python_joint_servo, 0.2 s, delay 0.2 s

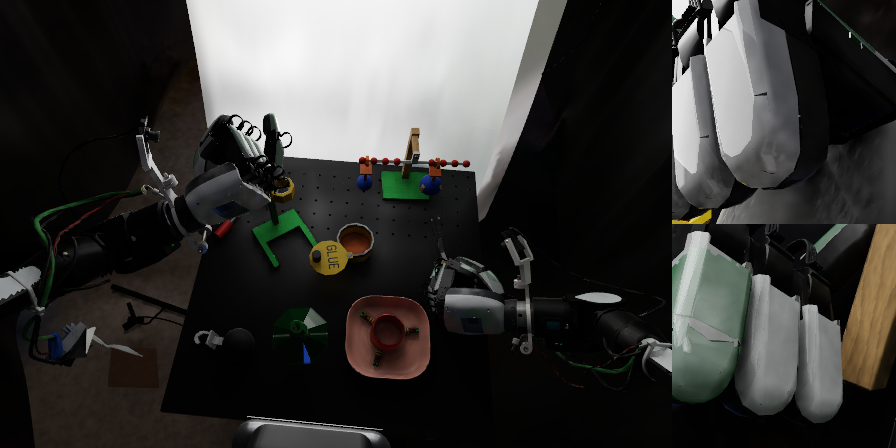R joints -56 -69 95 -63 71 -105, 485 -192 26, 64 16 -75, 31 -95 6, 16, tips 39 93 69, 39 51 73, 24 75 5, 40 72 -8, 55 71 -20. L joints 35 -63 81 38 -70 121, 561 130 270, 98 -17 -13, -13 -95 30, 49, tips 17 -109 82, 17 -35 85, 14 -73 18, 31 -74 7, 48 -74 -3. Camera 138 -16 740, 51 3 -86, 7 -100 1
right.servo_j([-0.986, -1.198, 1.650, -1.098, 1.237, -1.833])
right.gripper.move(0.016)
right.move_thumb(0.039, 0.093, 0.069)
right.move_index(0.039, 0.051, 0.073)
right.move_middle(0.024, 0.075, 0.005)
right.move_ring(0.040, 0.072, -0.008)
right.move_little(0.055, 0.071, -0.020)
left.servo_j([0.616, -1.097, 1.414, 0.655, -1.218, 2.118])
left.gripper.move(0.049)
left.move_thumb(0.017, -0.109, 0.082)
left.move_index(0.017, -0.035, 0.085)
left.move_middle(0.014, -0.073, 0.018)
left.move_ring(0.031, -0.074, 0.007)
left.move_little(0.048, -0.074, -0.003)

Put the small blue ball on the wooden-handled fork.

right.servo_j([-1.007, -1.241, 1.692, -1.079, 1.256, -1.851])
right.gripper.move(0.000)
right.move_thumb(0.039, 0.092, 0.068)
right.move_index(0.039, 0.050, 0.073)
left.gripper.move(0.054)
